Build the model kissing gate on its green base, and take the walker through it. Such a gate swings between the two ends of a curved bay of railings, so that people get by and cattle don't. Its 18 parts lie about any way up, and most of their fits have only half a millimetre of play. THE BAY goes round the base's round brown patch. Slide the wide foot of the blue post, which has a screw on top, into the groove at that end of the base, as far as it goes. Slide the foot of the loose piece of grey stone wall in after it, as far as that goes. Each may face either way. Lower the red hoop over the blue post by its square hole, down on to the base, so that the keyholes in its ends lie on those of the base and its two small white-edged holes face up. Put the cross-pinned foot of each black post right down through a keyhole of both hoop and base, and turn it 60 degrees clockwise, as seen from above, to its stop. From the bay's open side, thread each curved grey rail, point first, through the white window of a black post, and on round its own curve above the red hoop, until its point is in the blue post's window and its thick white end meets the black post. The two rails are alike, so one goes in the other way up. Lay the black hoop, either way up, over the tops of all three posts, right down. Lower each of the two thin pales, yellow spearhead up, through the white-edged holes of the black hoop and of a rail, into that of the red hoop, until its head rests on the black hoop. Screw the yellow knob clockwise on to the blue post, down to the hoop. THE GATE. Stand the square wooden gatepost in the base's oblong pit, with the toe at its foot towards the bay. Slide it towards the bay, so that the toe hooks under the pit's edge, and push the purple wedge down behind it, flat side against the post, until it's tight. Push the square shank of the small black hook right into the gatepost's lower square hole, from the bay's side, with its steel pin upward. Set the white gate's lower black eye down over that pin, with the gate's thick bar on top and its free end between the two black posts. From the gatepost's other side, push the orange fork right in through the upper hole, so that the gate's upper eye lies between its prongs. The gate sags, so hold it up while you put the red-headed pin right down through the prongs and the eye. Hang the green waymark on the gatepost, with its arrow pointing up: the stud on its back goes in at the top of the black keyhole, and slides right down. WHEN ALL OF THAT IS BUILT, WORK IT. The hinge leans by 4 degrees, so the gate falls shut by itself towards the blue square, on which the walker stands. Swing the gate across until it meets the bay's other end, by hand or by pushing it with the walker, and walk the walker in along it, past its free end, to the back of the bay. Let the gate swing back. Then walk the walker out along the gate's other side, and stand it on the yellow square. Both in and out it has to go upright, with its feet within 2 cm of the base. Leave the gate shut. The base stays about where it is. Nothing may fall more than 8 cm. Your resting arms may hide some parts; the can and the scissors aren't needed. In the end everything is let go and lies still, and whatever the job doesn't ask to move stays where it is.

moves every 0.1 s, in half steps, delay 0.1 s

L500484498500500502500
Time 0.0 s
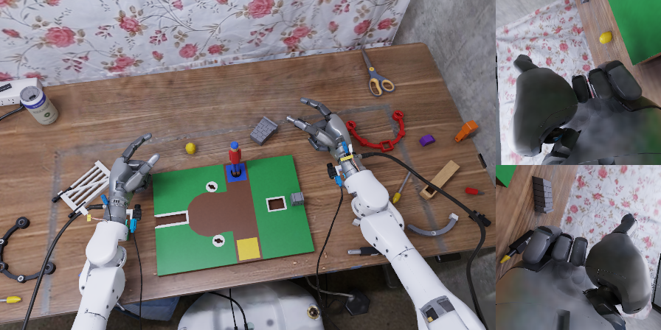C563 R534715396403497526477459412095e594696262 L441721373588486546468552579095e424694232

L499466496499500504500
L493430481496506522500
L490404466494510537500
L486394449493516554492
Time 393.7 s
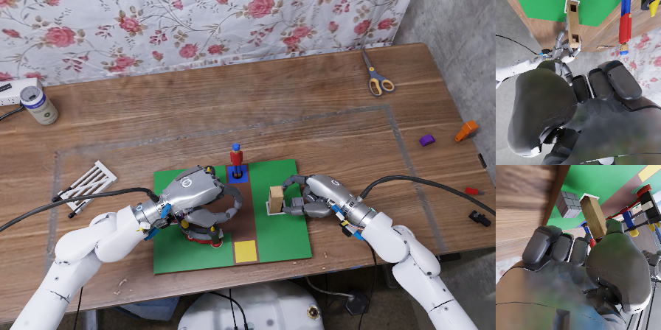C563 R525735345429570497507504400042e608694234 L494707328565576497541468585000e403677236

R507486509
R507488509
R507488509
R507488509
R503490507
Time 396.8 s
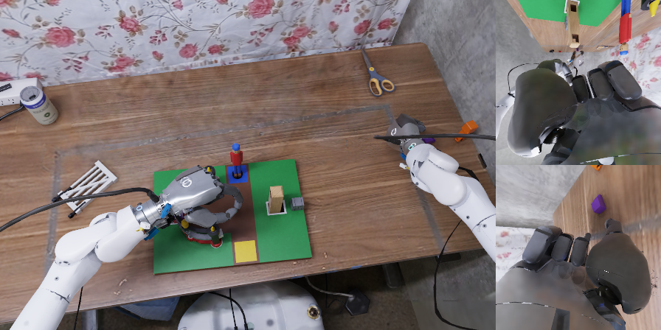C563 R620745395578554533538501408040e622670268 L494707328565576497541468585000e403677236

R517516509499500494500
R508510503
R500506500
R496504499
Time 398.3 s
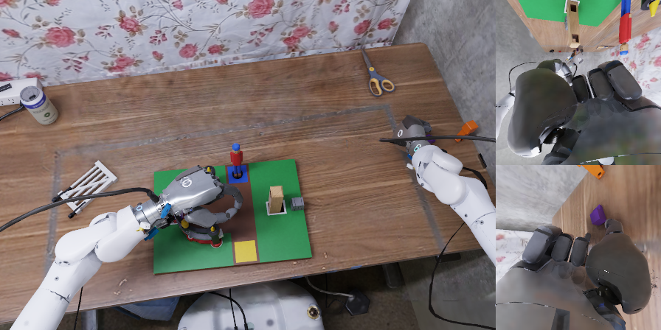C563 R628750398579550534539501408040e620671271 L494707328565576497541468585000e403677236

R527514511
R521510510
R517508509
R510504504
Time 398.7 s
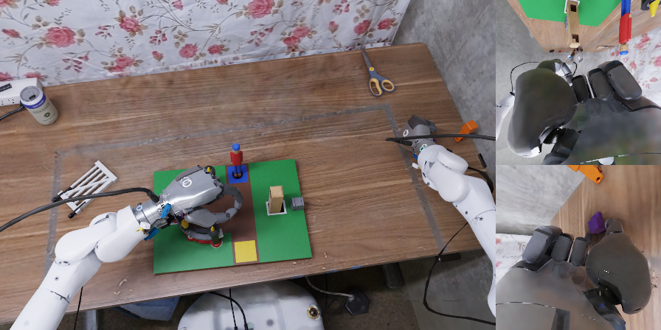C563 R633753400580550534538501408040e618672274 L494707328565576497541468585000e403677236

hold
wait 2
R500498502
R500496502
R500496502500500500461
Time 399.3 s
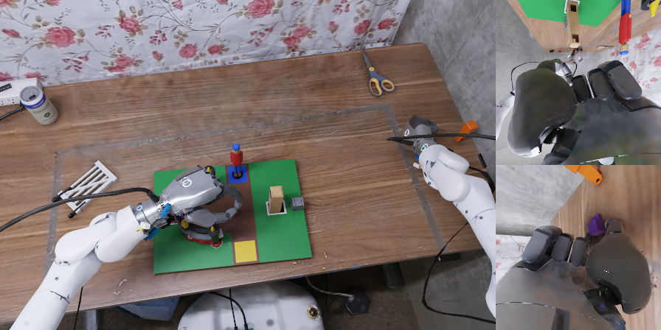C563 R634754400580550533538501408040e617672274 L494707328565576497541468585000e403677236

R500498500500500500461
R500498500500500500484
R502498500500500500484
R502498500500500500484
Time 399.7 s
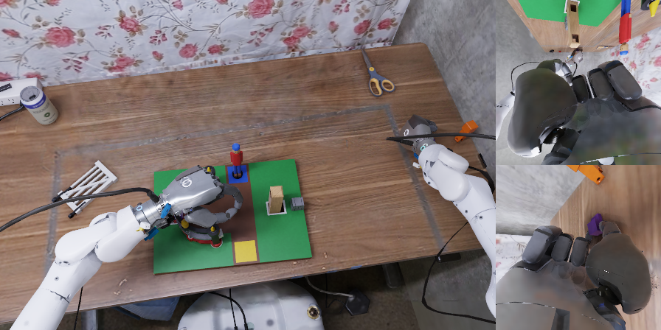C563 R634753400580550534539501408019e617672274 L494707328565576497541468585000e403677236

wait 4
R500486500 L504490499503502505500
R500472500 L511478498505504509500
R498456500 L538488490516508527500
R494450499501500504490 L563506486525510545500
R464446484501500518490 L585522478530514552500
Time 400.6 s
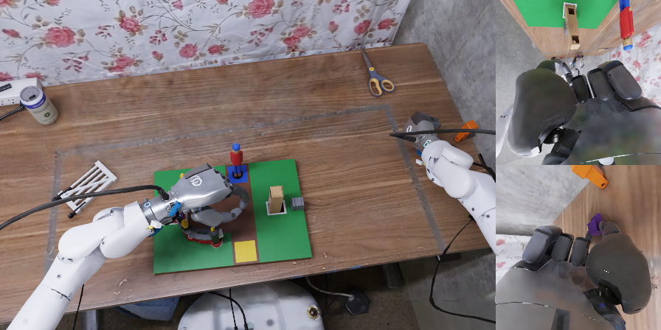C563 R633747400579551533538501408019e620669272 L498707327552585500549470582000e403676237

R440444470499500528490 L595532475531514554500
R410448456498500538490 L590534473527514547500
R393456448498500546490 L582530473522514540500
R384464442496500548490 L562528480517510533500
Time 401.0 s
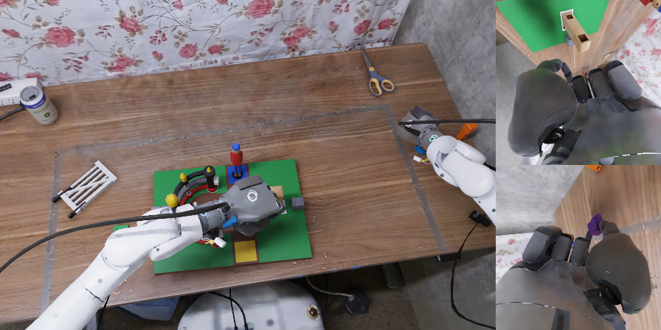C563 R622738394568566532536507407019e626664267 L513715325521597515564475572000e407679241

R387472438494502548490 L554522481514510527500
R384478440492502547490 L535514486509506518500
R387482438490504547490 L524508490506504511500
R384486440490504547490 L509504495503502507500
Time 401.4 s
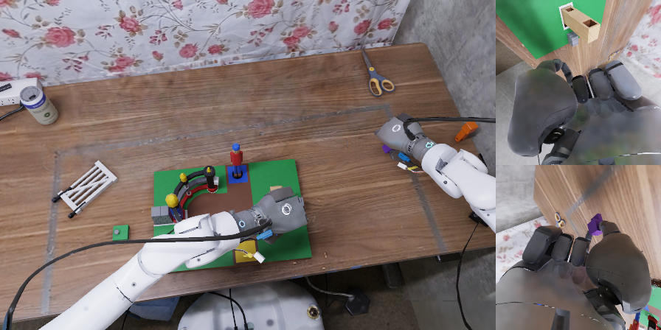C563 R594732381536589526530515406019e631664257 L523720322501597525573483566000e414683247

R383490438490504547490e489544458 L505500495
R383494438486506546490e483550459
R382494440486506548490
R380498441486506548490
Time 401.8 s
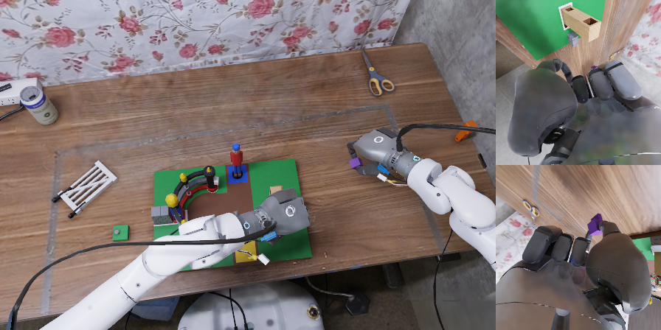C563 R569730368504598517521516403019e628671249 L523720322499597525574483566000e415683248

R380504439482506548490
R382512440480504545490
R384520440481504543490
R399530447484504538490
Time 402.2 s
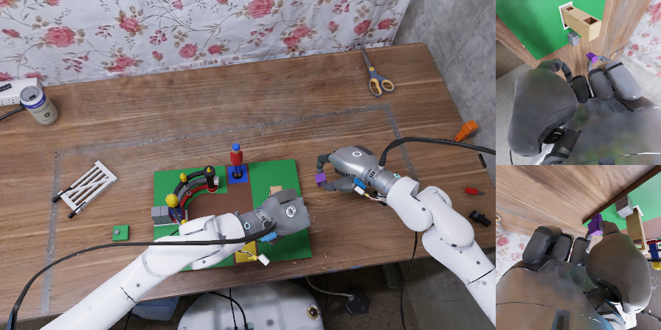C563 R546730357472596505513509401019e622681243 L524720321499597525574483565000e415683248

R411534453484502534490
R435542465486502524490
R453546476489502516490
R474536487494500509490
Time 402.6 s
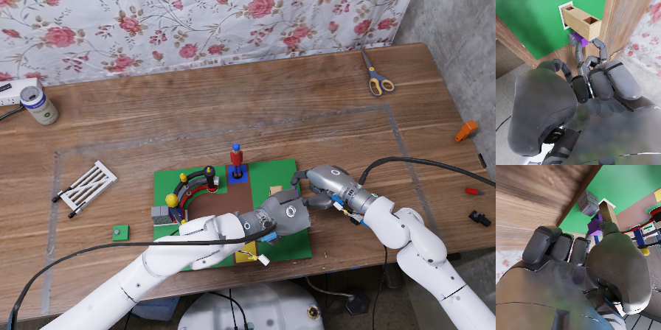C563 R530737349452588497510502400019e615689239 L524720321499597525574483565000e415683248

R487526494
R496512499
R498504500
hold
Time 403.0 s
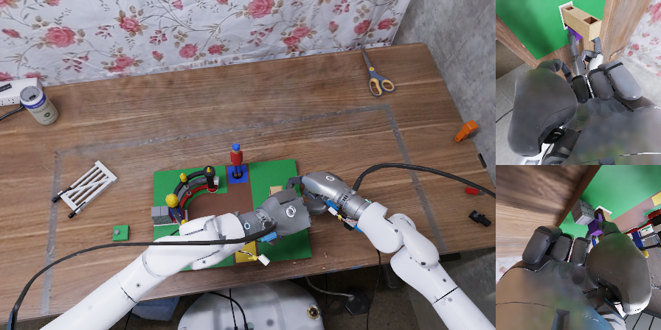C563 R527741347450586495510500400019e613691239 L524720321499597525574483565000e415683248

hold
R496506501502504500490
R494510501504508501490
R491514494504506503490
R491514492502506502490
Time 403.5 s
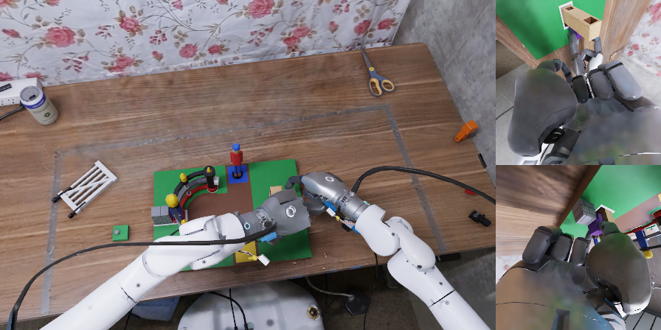C563 R527742348450586499506503400019e612692237 L524720321499597525574483565000e415683248

R497510495
R499504496
hold
hold
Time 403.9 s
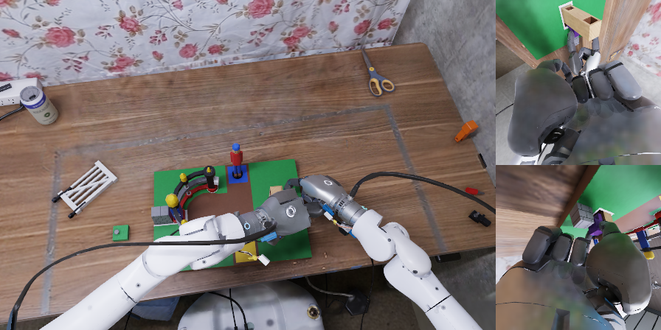C563 R526743347449586501504503400019e611692236 L524720321499597525574483565000e415683248

R500500498500498500490
R503500496
R500504498
R500508498
R500510500
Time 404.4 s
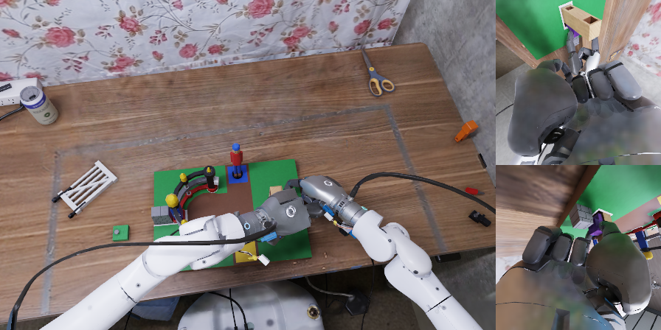C563 R526744347449586500505503400019e611692236 L524720321499597525574483565000e415683248

R500510500
R500506500
hold
hold
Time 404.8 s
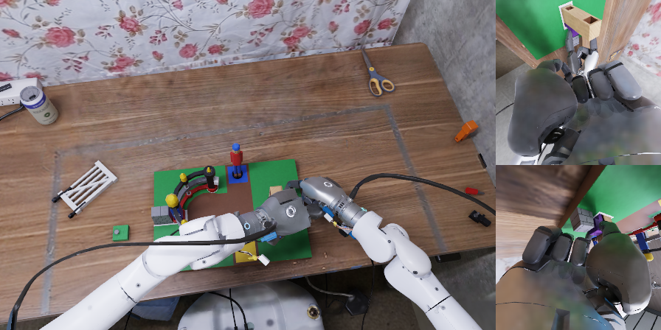C563 R526745347449586500505503400019e611692236 L524720321499597525574483565000e415683248

hold
R500504502
R498506502
R498508500
R500508500
hold
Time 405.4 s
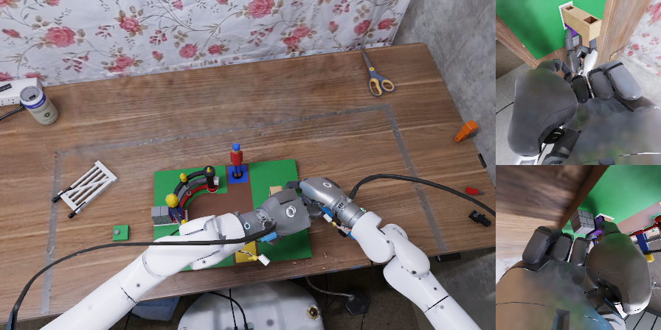C563 R526746347449586500505503400019e611693236 L524720321499597525574483565000e415683248

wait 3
R500504498
R500506498500500498490
R503510494
R503514492496500497490
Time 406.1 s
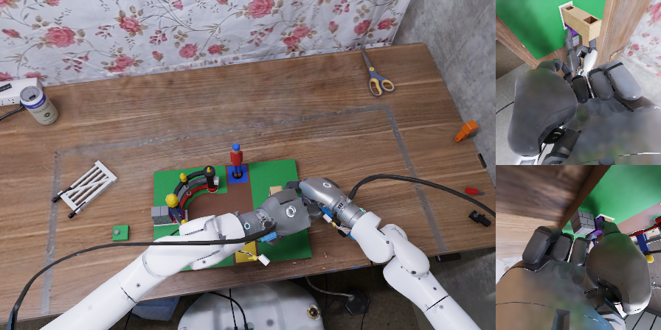C563 R526747347449586501505504400019e610693236 L524720321499597525574483565000e415683248

R506518491
R508522489495500495490
R508524489495500495490
R508526487495500495490
R508526487495500495490
R508526489495500495490
R508526489495500495490
R508524487495500495490
R508524487495500495490
R508526487495500495490
R508526487494500497490
R508524487494500497490
R508524487495500495490
R508526487495500495490
R508526487495500495490
R508524487495500495490
R508524487494500497490
R503514492498500498490
R500502498500500498490
R501504496
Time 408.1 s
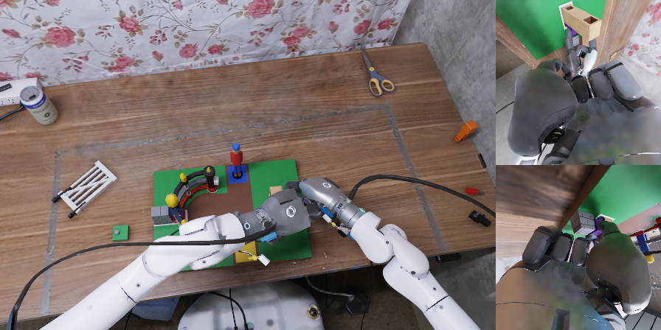C563 R526747347450586501505504400019e610693236 L524720321499597525574483565000e415683248

R503506496
R503506496498500500520
R503506496498500500520
R503506496498500500515
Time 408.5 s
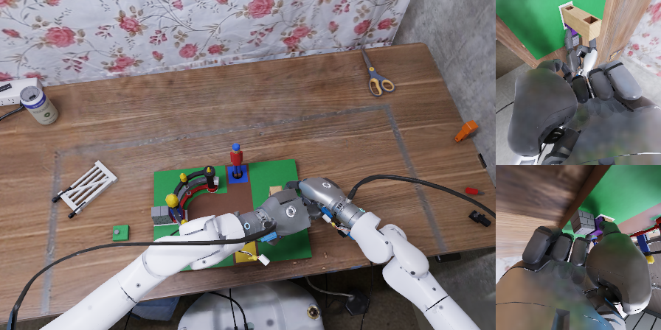C563 R526747347450587501505504400025e610693236 L524720321499597525574483565000e415683248

hold
hold
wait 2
R504492501
R508486499
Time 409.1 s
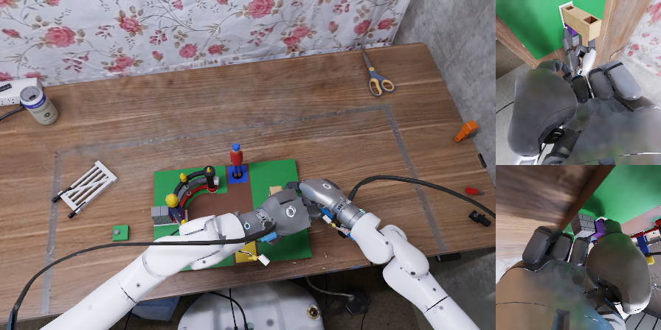C563 R526748347450587500505503400033e611693236 L524720321499597525574483565000e415683248

R514478502
R517474505
R521466506
R524462504
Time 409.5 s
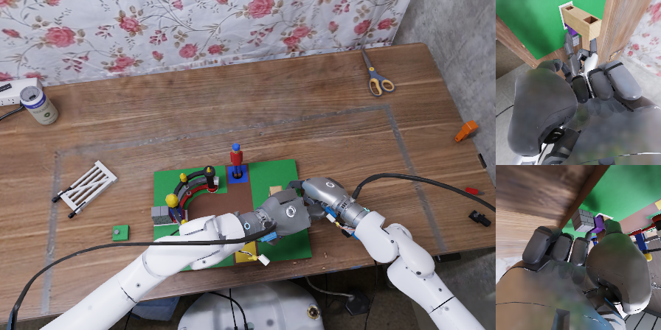C563 R528744346450587499505502400033e612691235 L524720321499597525574483565000e415683248

R519470505
R513480504
R508490503
R506494503
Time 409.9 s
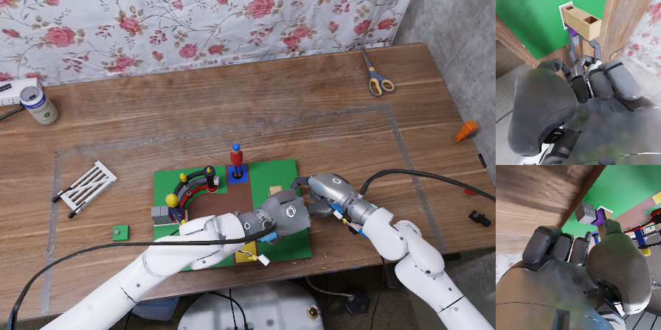C563 R531739346450587500505503400033e615690234 L524720321499597525574483565000e415683248

R504498503
R504498503
R504498503
R503498505
R502498502
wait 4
R512490502499500496500
R524480502497500491500
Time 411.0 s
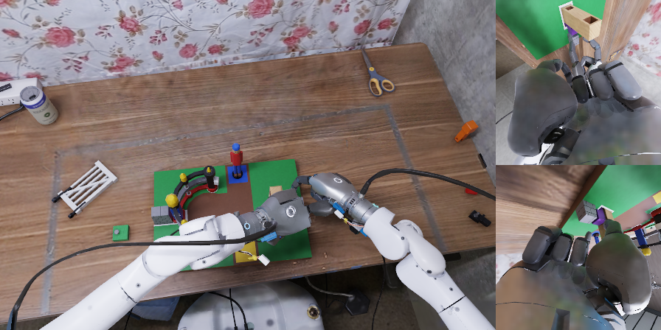C563 R532739346451587500505503400033e616689234 L524720321499597525574483565000e415683248

R562478504494500477500
R593484501490502466500
R623486506489504458500
R633494504487504455500
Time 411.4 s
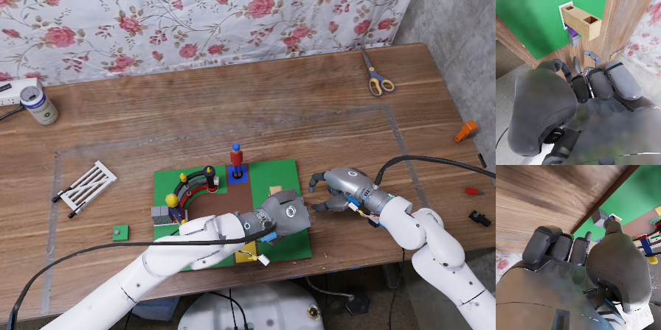C563 R546736347468595494504495400034e622682236 L524720321499597525574483565000e415683248

R641498507487508455500
R639502507489508456500
R637504505489510456496
R639506503487512457500
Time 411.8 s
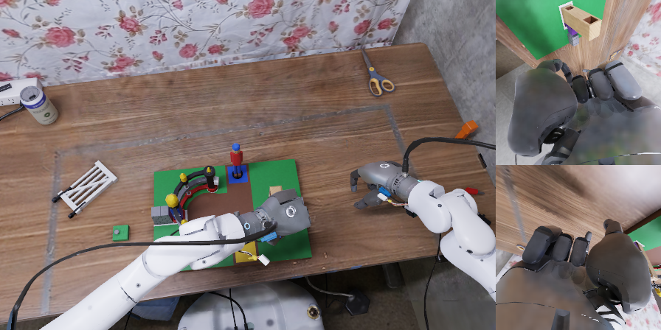C563 R575736348499599486496486401034e630671239 L524720321499597525574483565000e415683248

R639508503489514460500
R641510503491514460500
R640514499491516460500
R640516499490518462500
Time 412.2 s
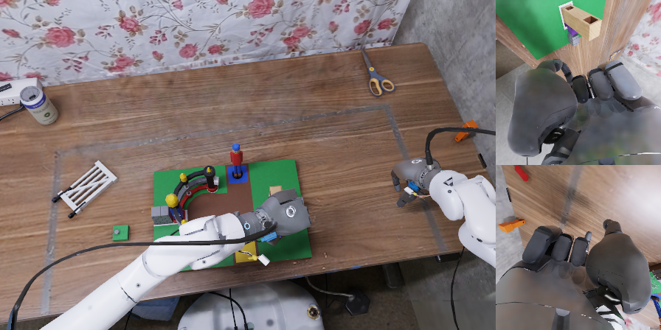C563 R603737349527594477481482403032e634662243 L524720321499597525574483565000e415683248

R634520496490518464500
R634520496492518464500
R618522496493518468500e490520512
R607524494495516471500e487534508
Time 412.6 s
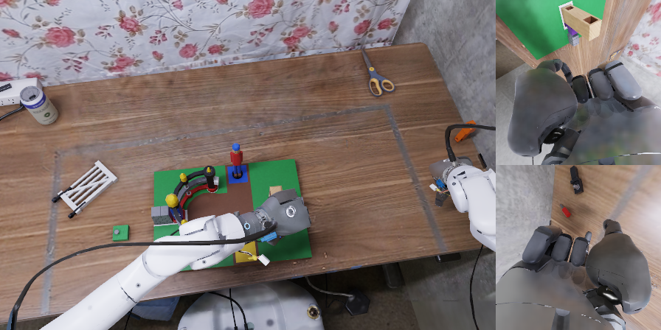C563 R632740349547582468464484408032e635658248 L524720321499597525574483565000e415683248

R577526491497514481500
R562524490496510485500
R540522491497506491500
R522520490e493522493
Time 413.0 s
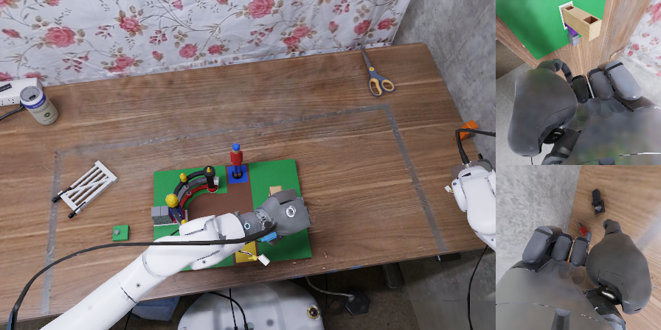C563 R648743348555574462455488412032e633662249 L524720321499597525574483565000e415683248

R509512493e493520491
R503508494
hold
hold
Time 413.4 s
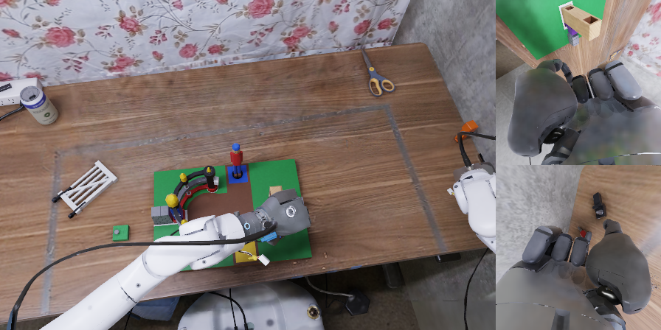C563 R650745347555574462454489412032e633664248 L524720321499597525574483565000e415683248

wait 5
R501506496498504498500
R503512492496506497500
R506522487
R513526484
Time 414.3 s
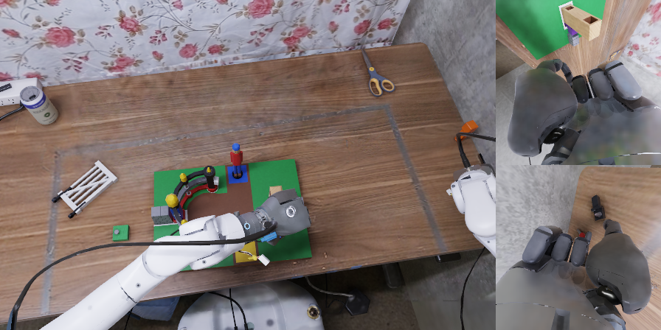C563 R650747346555573459452488413032e632665248 L524720321499597525574483565000e415683248

R517528483
R519526485
R516522487
R514520488
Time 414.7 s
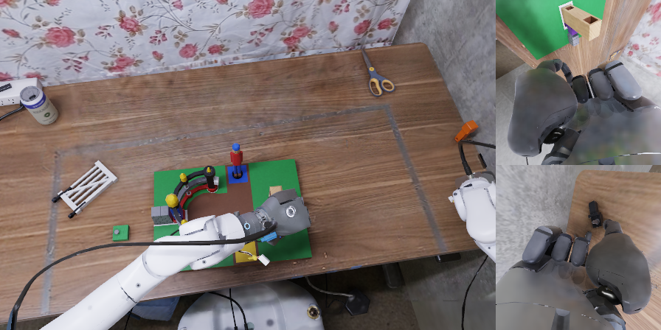C563 R653752343555573459452488413032e632666247 L524720321499597525574483565000e415683248

R512516490
R510512491
R505506495
R503504496e496510497
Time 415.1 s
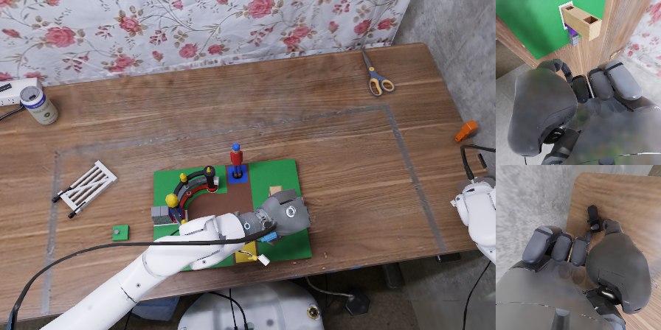C563 R655754342555573459452488413032e632667246 L524720321499597525574483565000e415683248

R503504496e496510497
R503504496
R503504496
R503504496
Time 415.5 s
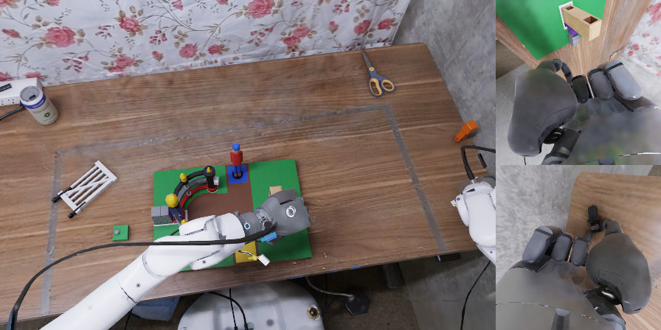C563 R655754342555573459452488413032e631668245 L524720321499597525574483565000e415683248

R503504496
R503504496
R503504496
R503504496
R503504496
R503504496
R503504496
R503506494
R503508492
R503508494498502500468
R503508494498502500468
R499506496498500500485
R497506495500500500485
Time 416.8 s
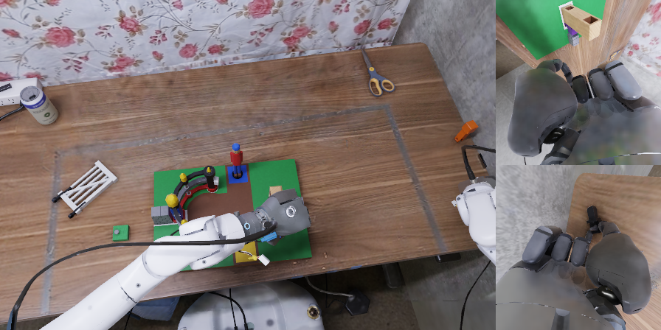C563 R656754342555572459451488414017e631668245 L524720321499597525574483565000e415683248

R497506495500500502485
R497506495
R499504496
R499506496
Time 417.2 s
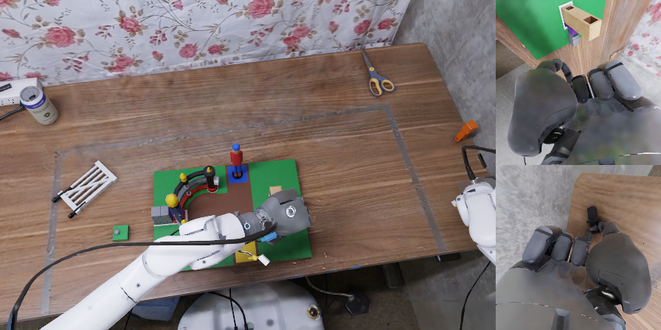C563 R656754342555573459451488414017e631668245 L524720321499597525574483565000e415683248

R499504496
R499504496
R499504496
R499504496
R499504496
R499504496
R499504496
R499504496
R499504496
R499504496
R499490496 L494490497506504503500
R499476496 L488482496511508506500
R496448501 L466500486530520517500
R496424512503498496490 L447522479544532528500
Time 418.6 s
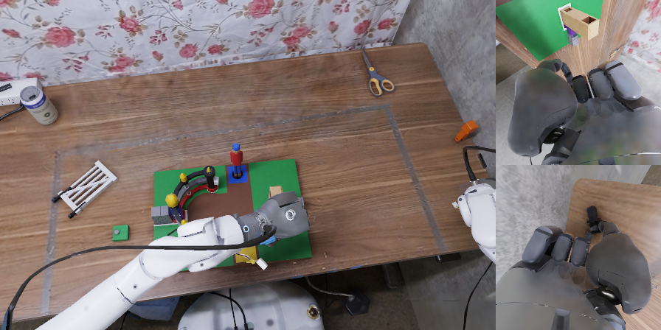C563 R655753340554572457451486414017e632666244 L521719321497595532578482561000e412681247

R475394518504492501490 L437548465547538534500
R455378515505490505490 L438560457547540532500
R432372519507486509490e512476478 L441566454543538532500
R414378516506482513490e507488483 L445566452541534531500
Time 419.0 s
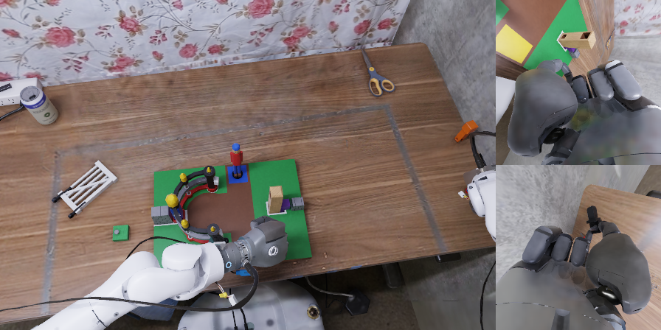C563 R648734341554574460456485412017e636659242 L507728317488574567594486532000e402674239

R400388514507482519490 L451562455538532527500
R394394513509480520490 L455562456534532524500
R387404511509480522490 L462554463527526521500
R381412510509480522490 L469546466521520518500
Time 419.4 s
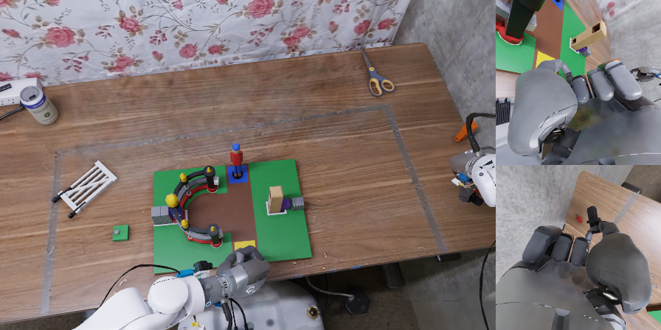C563 R627714341548582468470481406017e637657240 L496739311493548588600501507000e395669228

R379420510510480522490 L479532478514514511500
R375426509510478524490e505478519 L487524484507508507500
R371436509508478524490e504472525 L493512493504504503500
R371440509509480522490 L499506496
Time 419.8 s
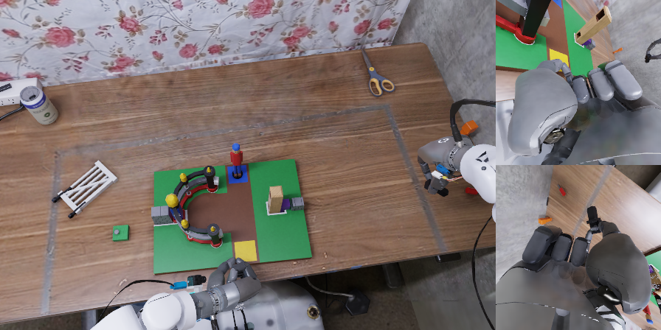C563 R601701342536591478488481403017e637655243 L492744308498538593600508499000e394667224

R365454506509478522490 L498504498
R363462505509478522490
R364472503507478519490
R366478504506478515490
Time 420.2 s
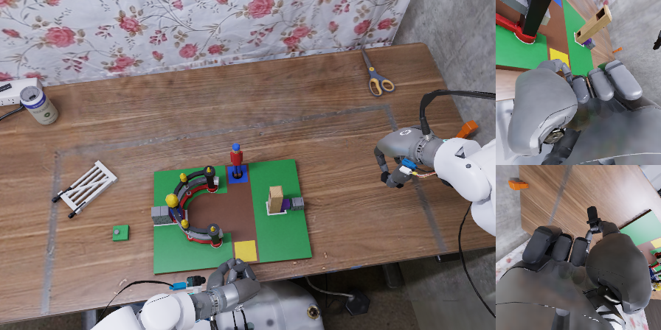C563 R573693342522597486506485401017e636651251 L492745308499538593600508498000e394667223

R378488502504478511490
R392494502505480507490e479506567
R398504501504482503490e465552575
R385508499501478504490
